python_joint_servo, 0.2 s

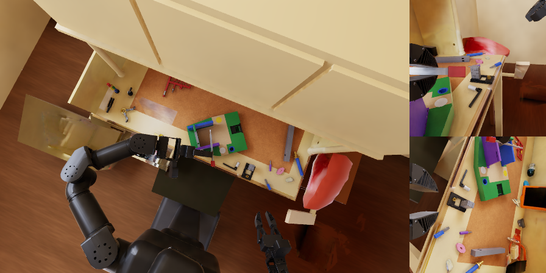R joints -36 -145 66 -161 -95 -6 2, 288 -287 202, 67 33 -67, 39 -92 -7, 30. L joints -73 60 -83 -104 -24 -30 -14, 449 28 155, 24 -87 -44, -5 44 -90, 12. Camera 413 46 1126, 11 4 -99, 38 -93 0
right.servo_j([-0.623, -2.535, 1.153, -2.813, -1.662, -0.101, 0.034])
right.gripper.move(0.030)
left.servo_j([-1.266, 1.040, -1.442, -1.817, -0.416, -0.527, -0.243])
left.gripper.move(0.012)

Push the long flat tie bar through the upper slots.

right.servo_j([-0.587, -2.494, 1.066, -2.813, -1.731, -0.075, 0.015])
right.gripper.move(0.032)
left.gripper.move(0.000)
